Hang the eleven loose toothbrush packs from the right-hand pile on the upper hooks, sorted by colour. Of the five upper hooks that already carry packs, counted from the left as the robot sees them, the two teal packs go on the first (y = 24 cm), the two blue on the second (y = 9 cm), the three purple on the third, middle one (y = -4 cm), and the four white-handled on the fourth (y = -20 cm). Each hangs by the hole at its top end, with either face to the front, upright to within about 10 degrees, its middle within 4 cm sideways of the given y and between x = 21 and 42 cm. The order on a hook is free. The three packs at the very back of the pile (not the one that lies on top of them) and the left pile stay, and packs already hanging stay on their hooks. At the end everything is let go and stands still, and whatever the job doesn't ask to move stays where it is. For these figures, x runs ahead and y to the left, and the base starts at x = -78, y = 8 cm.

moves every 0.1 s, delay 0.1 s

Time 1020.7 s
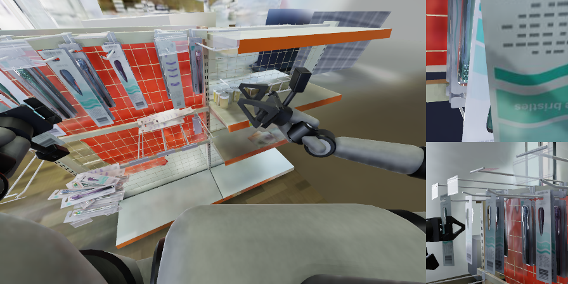C546 R517537329410459516516502599089e622546260 L375546321433505574427512433090e428507209

R499499497
R499499498
hold
hold
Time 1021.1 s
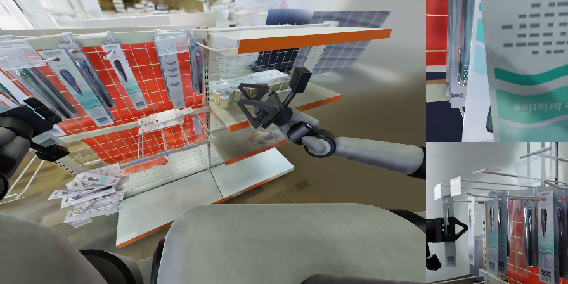C546 R516537329410459515516501599089e622546261 L375546321433505574427512433090e428507209

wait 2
L500499502500501501500
L501498504500502503500
L500500509500504505500
L498502511501506507500
L499504515501508508500
L499505516500508509500
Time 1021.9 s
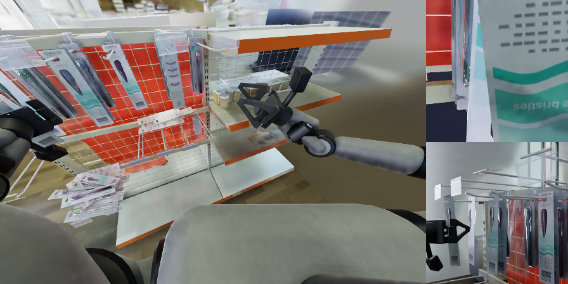C546 R516537329410459515516501599089e622546261 L373547323437501577423508437090e426506212

L500504513500505506500
L500502511500505505500
L499500509500505505500
L497499508501504505500
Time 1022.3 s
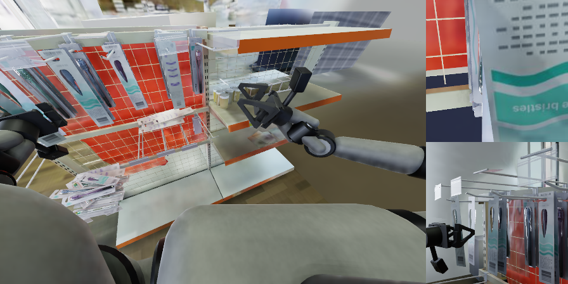C546 R516537329410459515516501599089e622546261 L372548327442497581419501442090e423506218

L499499509501504504500
L499500509500504503500
L499500509500503503500
L500499508501502503500
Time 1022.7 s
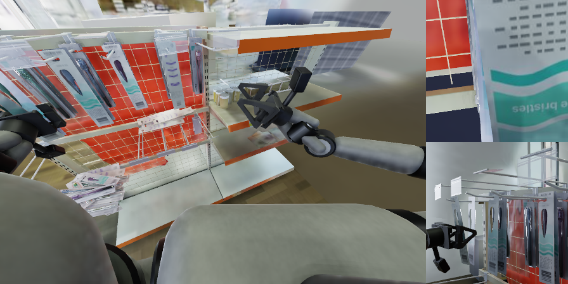C546 R516537329410459515516501599089e622546261 L370548329445495584416497445090e422506221

L502500506
L503500504
L503500504
L503500504
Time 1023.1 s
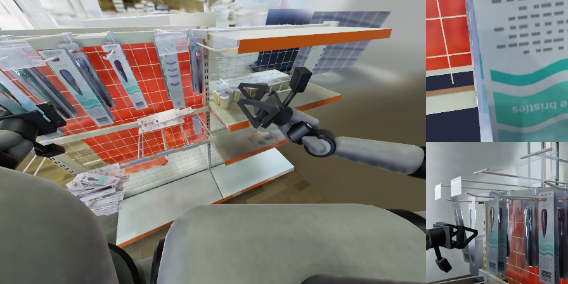C546 R516537329410459515516501599089e622546261 L369548330446494584416496446090e422506223

L502499502
hold
hold
hold
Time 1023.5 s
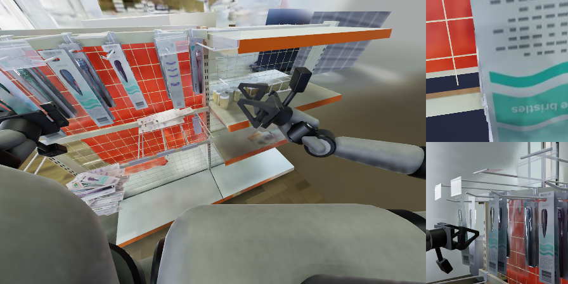C546 R516537329410459515516501599089e622546261 L370549331447494584416496447090e421506224

L496499498
L493500496
L491500495
L492500495
L492501495
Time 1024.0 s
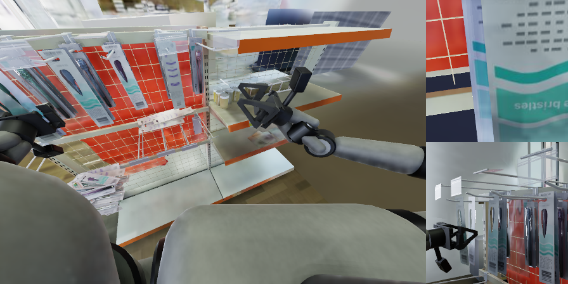C546 R516537329410459515516501599089e622546261 L368549330447493585415495447090e421506224

L493502495
L492502495
L492503494
L494504495
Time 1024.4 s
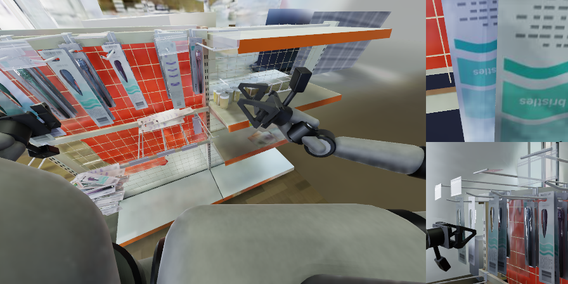C546 R516537329410459515516501599089e622546261 L366548329448492585415495448090e421506224

L496503496
L497503497
L497503497
L497503497
L497503497
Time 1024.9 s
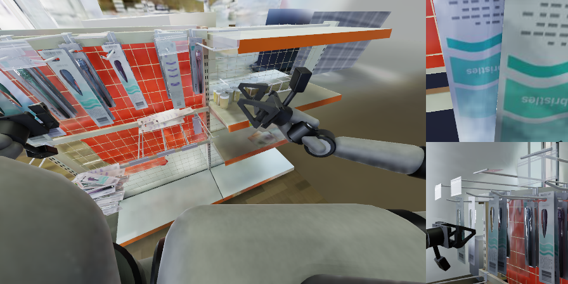C546 R516537329410459515516501599089e622546261 L366548329448492585415495448090e421506224

L497503497
L498503498
L499502499
L500502499
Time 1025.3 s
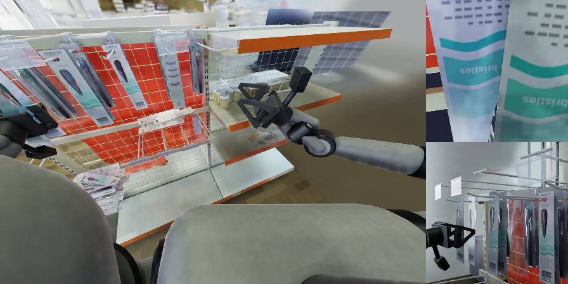C546 R516537329410459515516501599089e622546261 L365548328447492585415496447090e421506224

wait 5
L499503500
L499504500
L499506500
L498506499
L498507499
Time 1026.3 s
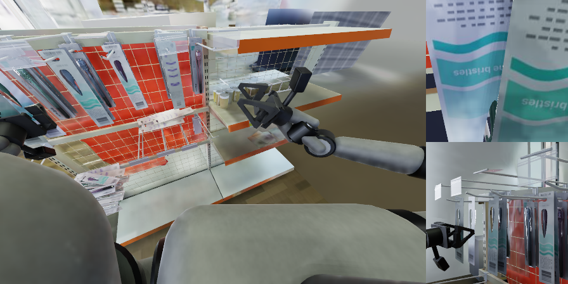C546 R516537329410459515516501599089e622546261 L364548328447492584416496447090e421507224

L499508499
L499509499
L498509499
L498508499
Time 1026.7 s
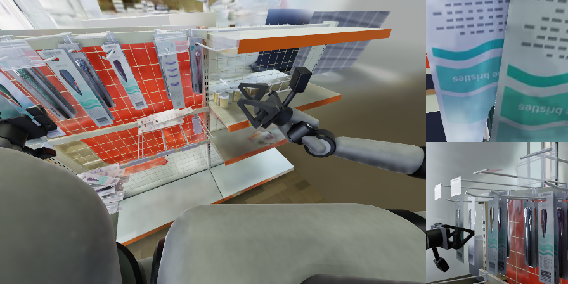C546 R516537329410459515516501599089e622546261 L364549328447491584416496447090e421507226

L499507499
L500506499
L500505499
L500504499
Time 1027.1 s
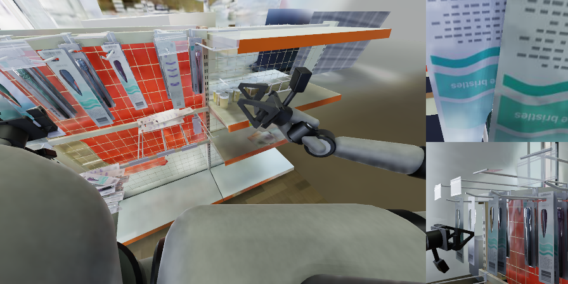C546 R516537329410459515516501599089e622546261 L364550327447492584416496447090e421507226

L500504500
L500503500
hold
hold
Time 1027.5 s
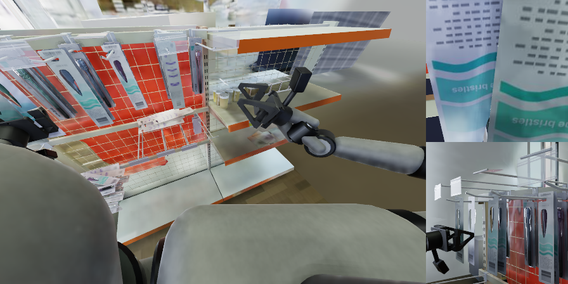C546 R516537329410459515516501599089e622546261 L364551327447492584416496447090e421507226

hold
hold
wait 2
L499501500
L498503500
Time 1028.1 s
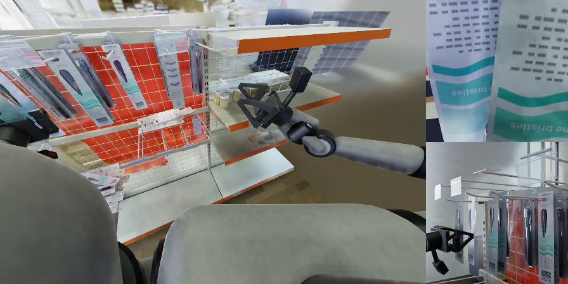C546 R516537329410459515516501599089e622546261 L363551327447493584416496446090e420507227

L498505499
L499507499
L498508498
L498509498
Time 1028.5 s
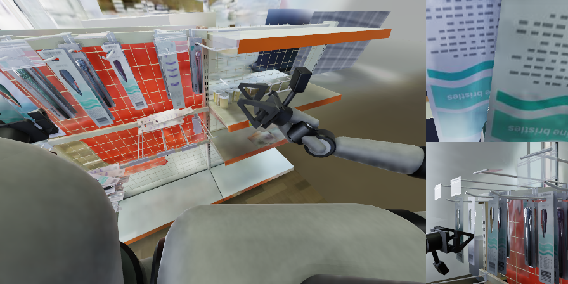C546 R516537329410459515516501599089e622546261 L363552327447491584416496447090e420507228

L498510498
L498511498
L499509498
L499507498
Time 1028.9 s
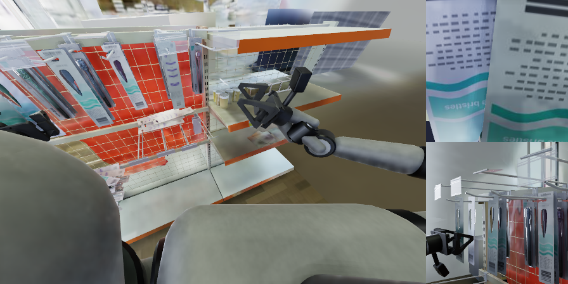C546 R516537329410459515516501599089e622546261 L362555326447492584416496446090e420508230

L501496502
L501494503
L501494503
L501493504
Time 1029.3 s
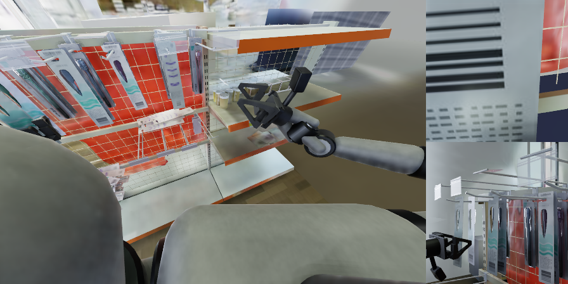C546 R516537329410459515516501599089e622546261 L362557325446494584416496446090e419508230

L501494503
L501497502
L501498501
L501498501
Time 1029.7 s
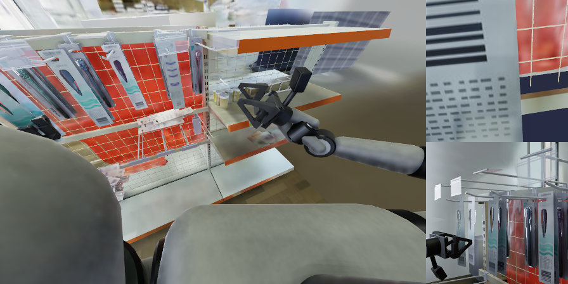C546 R516537329410459515516501599089e622546261 L362557326446494584416496446090e419508230

L501499501
hold
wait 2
R500504503498501496500 L506501490
R500507507497503492500 L512502480
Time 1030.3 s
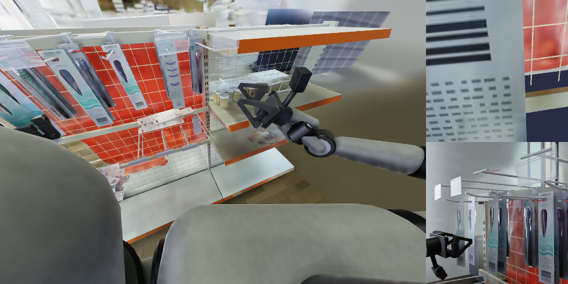C546 R516537329410460514515501599089e622546260 L362556326447493584416496447090e420508229

R500507509497504490500 L518505474499497497500
R501506509497504490500 L519506473499493495500
R500507509498504490500 L523509486499490491500
R501507510498504490500 L524515496498488488500
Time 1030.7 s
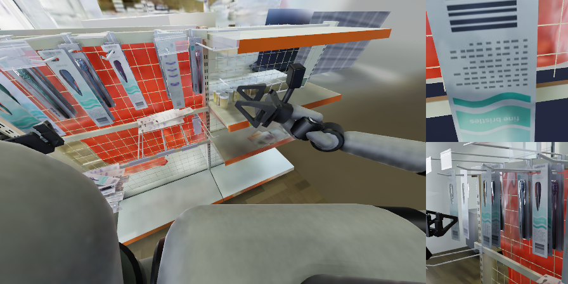C546 R515540331406473518518503598089e622545258 L370558318443497582418500443090e423507220

R501508510497504490500 L526516503497488487500
R502507511497505490500 L527518504497487486500
R502507511497505490500 L525518503497486486500
R502506510497505490500 L525520504497487486500
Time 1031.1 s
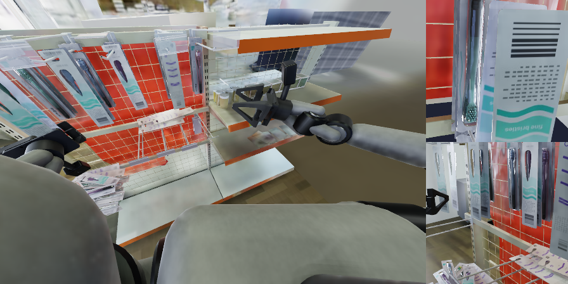C546 R515543334403487523523503597089e623544258 L380564319430511570431512429090e424507218

R502506511497505490500 L528520508497488487500
R502506511497504490500 L528520509497487487500
R503506512497505490500 L528519510497487486500
R503507512497505490500 L528518511497488486500
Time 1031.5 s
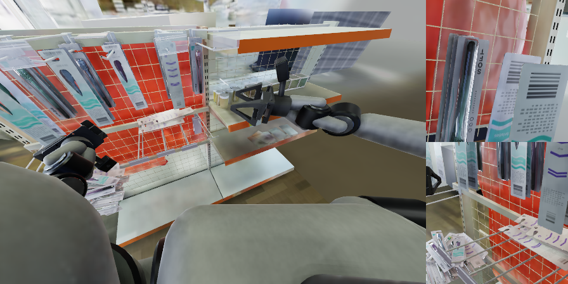C546 R515546336404503527527503596089e622541258 L390571322422528555448520417090e421507225

R502507511497504491500 L528520512497488486500
R502507512497505491500 L527522512497487486500
R502507512497505490500 L528521513497488486500
R502507511496504490500 L528522513497488486500
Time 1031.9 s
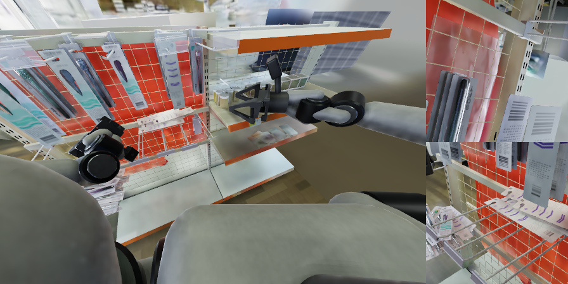C546 R515549340407517531532502595089e622537261 L400578327420545540469525408090e418509238

R502506511496505490500e495493508 L527522514497487486500
R501506511497505490500e494495509 L526523516496488486500
R502508508497503495500 L523523516496487487500
R503510504496502498500 L523523516496487487500
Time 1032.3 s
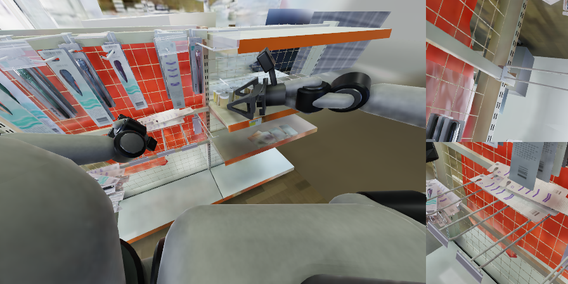C546 R514550343411530535536498593089e620532264 L411585334425561524490526404090e417513254

R503504503 L524524518496487486500
R503503503 L523524519496487486500
R503502503 L522525519496487486500
R503502503 L521524519496487486500e515512534
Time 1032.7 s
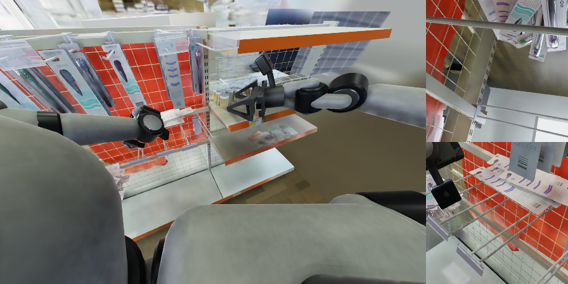C546 R514551343411531534536500593089e620532264 L419592343435575509512523403090e419519268

R502502503e500507500 L514517510497492491500e513502523
R502502502e500508500 L511510513499495494500
R501503500 L511509515500494494500
R500502500 L509512514499493493500
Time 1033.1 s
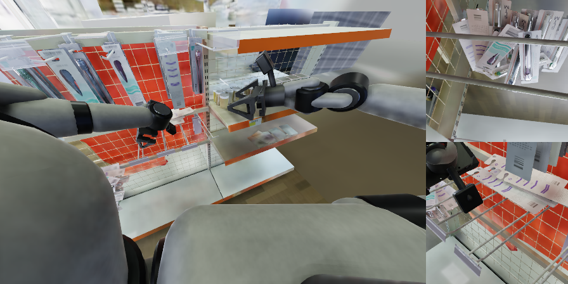C546 R515551344412531535537500593089e620534264 L424597349445584500526517405090e423522277

L509514506497494494500e510503514
L505511504497495495500e511499512
L503506508499497497500
L502503510
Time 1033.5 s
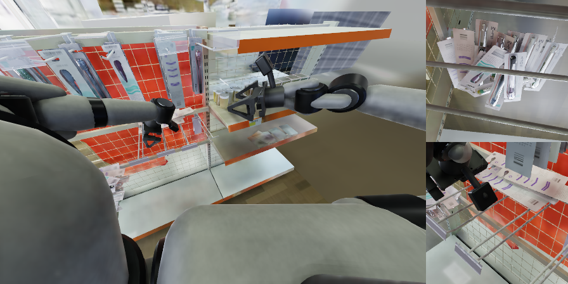C546 R515552344412532535537501593089e620534264 L426602352452588493535512407090e426524283

L502505507499498498500
L503508504498498497500
L503509503498498497500e507499507
L502508503499498497500e508497507
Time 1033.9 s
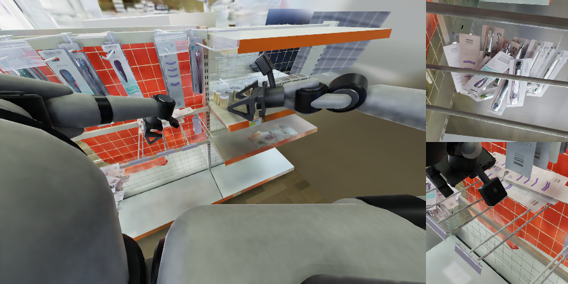C546 R515552344412531535537501593089e619534264 L426603356455589492538512408090e428525285

L502503503
L502499503
hold
hold
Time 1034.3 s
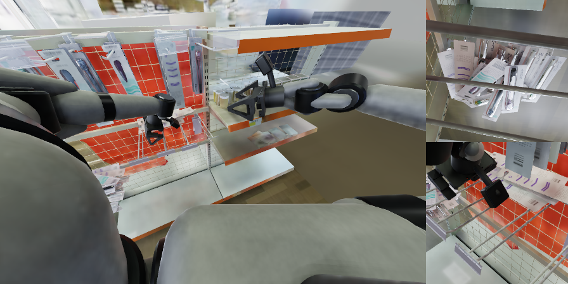C546 R515552344412531535537501593089e619534264 L427604356456590491539510409090e430525286

L501502499
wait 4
L497502504
L495503508
L495503510499499501500
L498503506
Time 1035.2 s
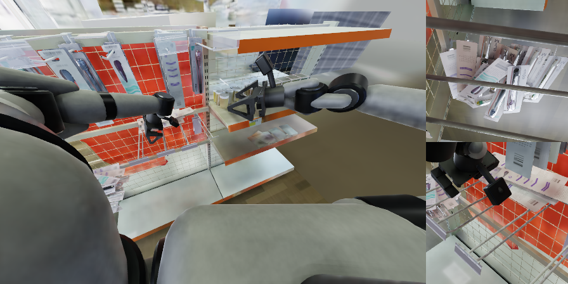C546 R515552344412531535537501593089e619534264 L425604359456590491540510409090e430525287

L500503504
L498502505
L497502507e506498504
L497503506e507498505
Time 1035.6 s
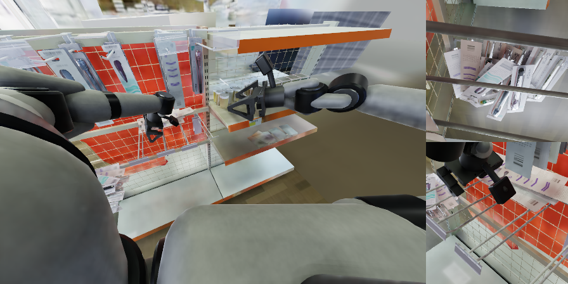C546 R515552344412531535537501593089e619534264 L424605361456589490540510409090e432526289

L498501506
L499499505
hold
hold
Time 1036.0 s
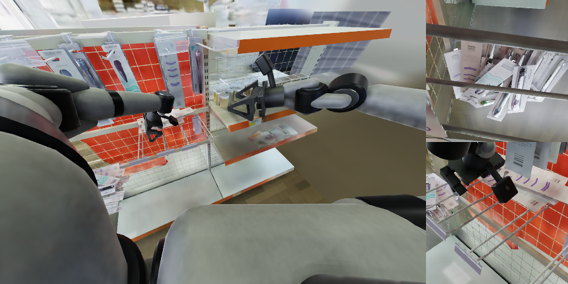C546 R515552344412531535537501593089e619534264 L424606362456589489540509409090e434526290

hold
L500500502502501500500
L499499504504502500500
L496500509503501500500
L493501512
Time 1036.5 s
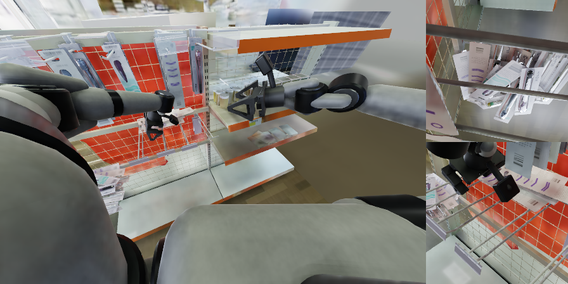C546 R515552344412531535537501593089e619534264 L424605365456589493538512408090e434526290

L493503508
L498504507
L499503508
L497503508
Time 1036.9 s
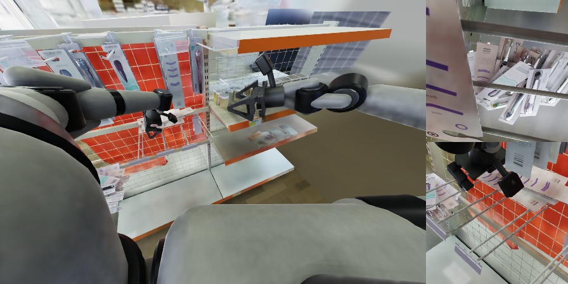C546 R515552344412531535537501593089e619534264 L422605368456589494539513409090e435527292

L497503507
L498502504
L499502504
L498502505
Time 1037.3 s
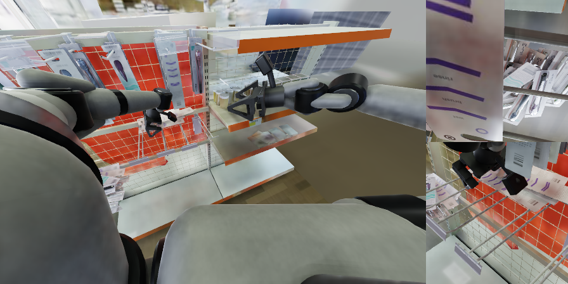C546 R515552344412531535537501593089e619534264 L420605371456589494539513409090e436529293

L497503505
L499503502
L500502500e504498502
Le503497501
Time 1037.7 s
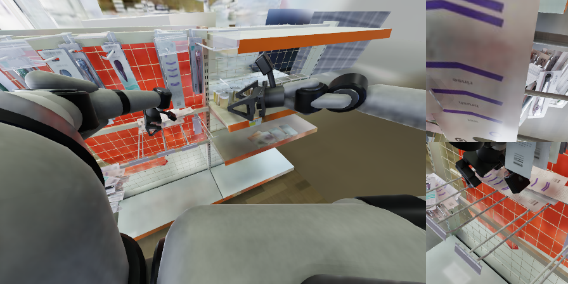C546 R515552344412531535537501593089e619534264 L420606373456589494539513409090e437529294

hold
hold
hold
hold
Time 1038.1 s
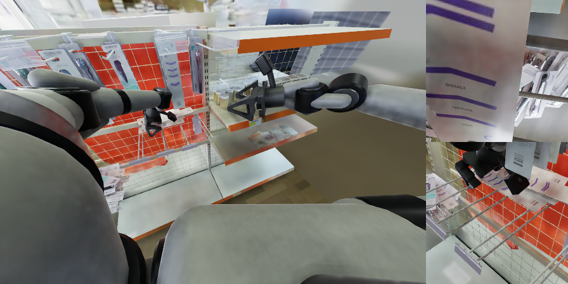C546 R515552344412531535537501593089e619534264 L420606372456590493539512409090e438529295

hold
hold
hold
hold
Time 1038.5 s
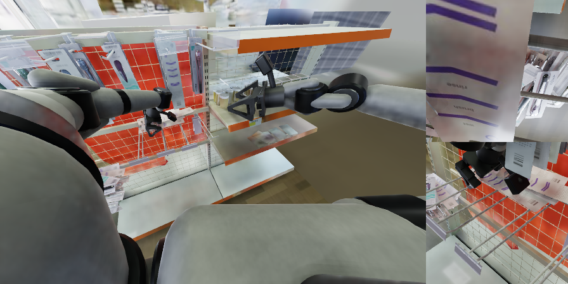C546 R515552344412531535537501593089e619534264 L420606372456590493539512409090e438529295

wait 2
L499503499
L498505499
L497506499499499501500
L498506499
L499506498
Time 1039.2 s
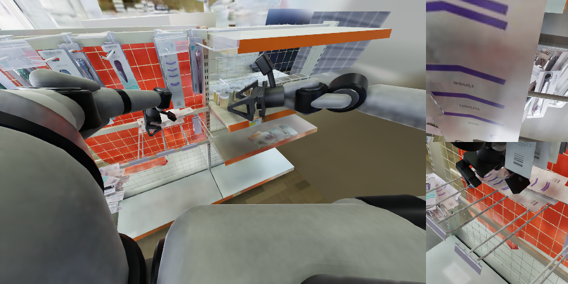C546 R515552344412531535537501593089e619534264 L419606373455589494539513409090e438529295

L500504498
L499502498
L499502498
L499502498
L499502499
L500502499
hold
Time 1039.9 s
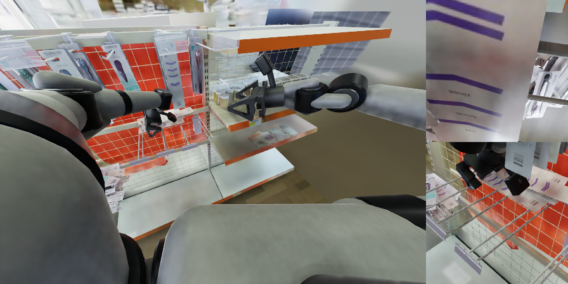C546 R515552344412531535537501593089e619534264 L419607373455589493539513409090e438530295

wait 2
L499502499
L499504498
L499504498
L500502499
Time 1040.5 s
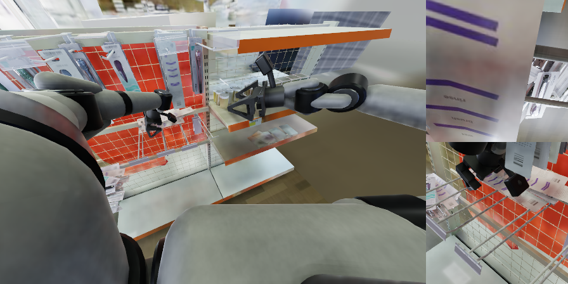C546 R515552344412531535537501593089e619534264 L419608372455589493539512409090e438530295

hold
hold
hold
L500501500500500500495
L500501500500500500495
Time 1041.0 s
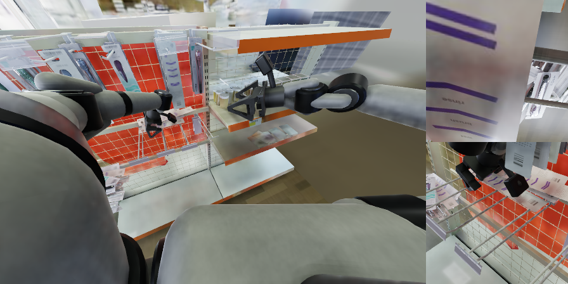C546 R515552344412531535537501593089e619534264 L419608372455589493539512409088e438530295

L500501500500500500490
L500501499500500500490
L500501500500500500490
L500501500500500500490
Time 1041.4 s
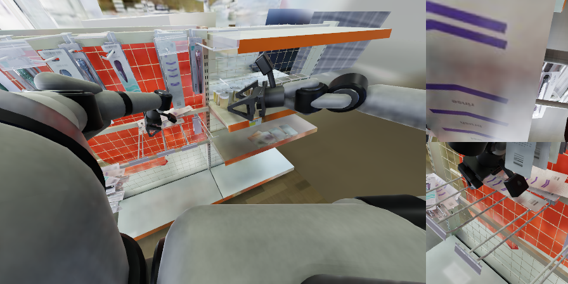C546 R515552344412531535537501593089e619534264 L419608372455589493539512409074e438530295

L500501500500500500490
L500501500500500500490
L500500500500500500490
L500500500500500500490
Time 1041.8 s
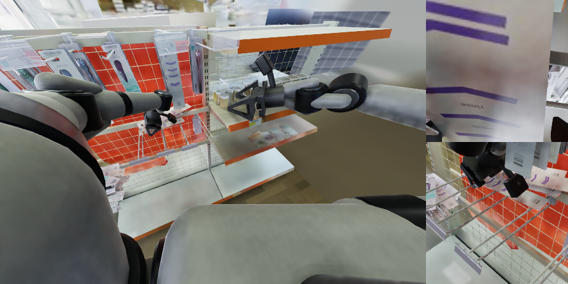C546 R515552344412531535538501593089e619534264 L419608372455589493539512409058e438530295

L500500500500500500494
hold
hold
hold
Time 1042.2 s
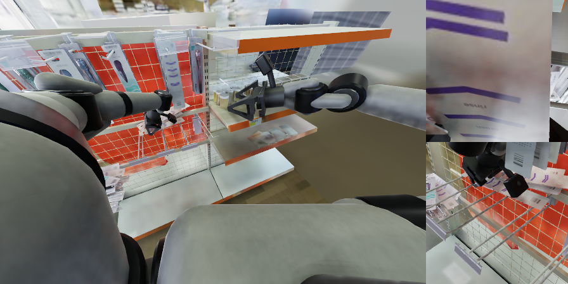C546 R515552344412531535538501593089e619534264 L419608372455589493539512409051e438530295

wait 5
L500500500500500500508
L500500500500500500508
L500500500500500500505
hold
hold
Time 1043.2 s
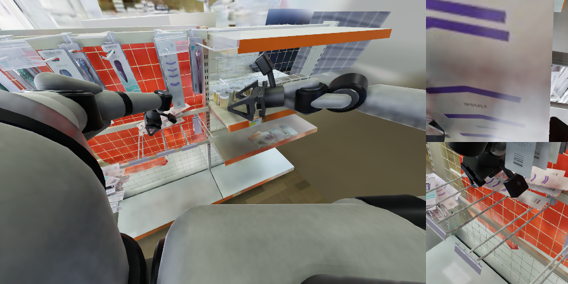C546 R515552344412531535538501593089e619534264 L419608372455589493539512409058e438530295

hold
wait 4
L500501500500500500511
L500501500500500500511
L500500500500500500506
